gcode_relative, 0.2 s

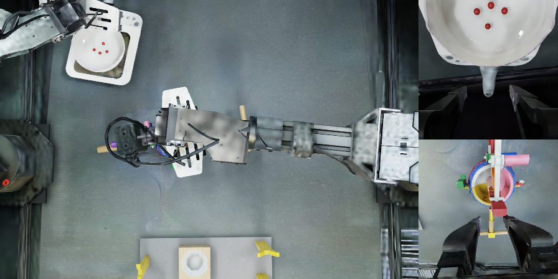R 54 40 145, 2 -1 -100, 99 16 2, 36. L 320 242 107, 49 -9 -87, 18 98 0, 51. Camera 0 7 849, 7 0 -100, 0 -100 0

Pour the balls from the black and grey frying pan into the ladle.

T1 G91 G1 X25.1 Y-14.7 Z3.5 A11.5 B-6.2 C-5.5 S36.8
T2 G91 G1 X0.0 Y0.0 Z0.0 A0.0 B0.0 C0.0 S50.4
